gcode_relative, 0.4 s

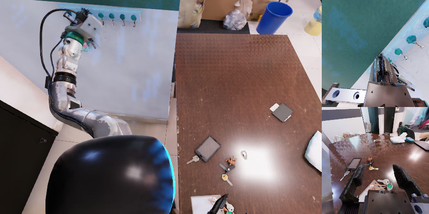R 309 -109 111, 79 59 -14, 58 -80 -15, 71. L -75 598 362, 34 92 19, 55 -3 -84, 3. Camera 84 -14 711, 9 46 -89, 98 -19 0

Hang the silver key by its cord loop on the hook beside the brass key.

T2 G91 G1 X-1.1 Y9.3 Z-4.4 A0.0 B0.0 C0.0 S0.0
